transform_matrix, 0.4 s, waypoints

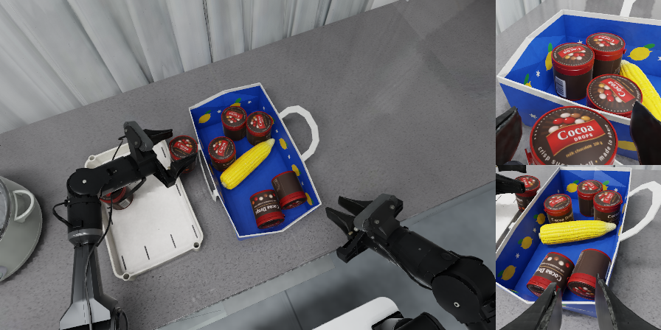R 268 -222 204, 82 28 -50, 29 -96 -7, 22. L 547 4 124, 29 -89 -36, -96 -29 -5, 75. Camera 162 -7 793, 39 -15 -91, -39 -92 -1
right matrix: 0.494 0.288 0.821 0.268 0.090 -0.955 0.281 -0.222 0.865 -0.065 -0.497 0.204; gripper: 0.022
left matrix: 0.064 -0.955 0.289 0.547 -0.357 -0.292 -0.887 0.004 0.932 -0.046 -0.360 0.124; gripper: 0.075

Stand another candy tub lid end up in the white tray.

right matrix: 0.492 0.288 0.821 0.267 0.089 -0.955 0.282 -0.222 0.866 -0.066 -0.496 0.204; gripper: 0.023
left matrix: 0.060 -0.961 0.270 0.551 -0.353 -0.273 -0.895 -0.002 0.934 -0.042 -0.356 0.097; gripper: 0.073
